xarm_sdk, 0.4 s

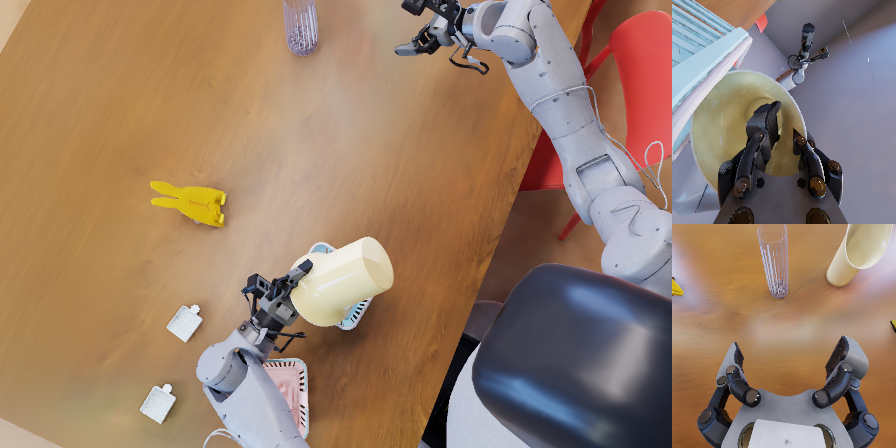R 539 -484 223, 78 13 -61, 17 -99 0, 121. L 419 7 162, -4 -100 7, 72 2 70, 8. Camera 288 103 1368, 11 -16 -98, -81 -59 0
right.set_servo_cartesian([539.4, -484.3, 223.1, 179.8, -52.1, 9.7])
right.set_gripper_position(850)
left.set_servo_cartesian([418.6, 7.3, 162.4, 84.6, 45.7, -5.9])
left.set_gripper_position(55)

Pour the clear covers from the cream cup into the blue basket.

right.set_servo_cartesian([539.4, -484.2, 223.0, 179.7, -52.1, 9.7])
left.set_servo_cartesian([422.3, 8.8, 163.3, 83.5, 46.0, -6.6])
left.set_gripper_position(0)
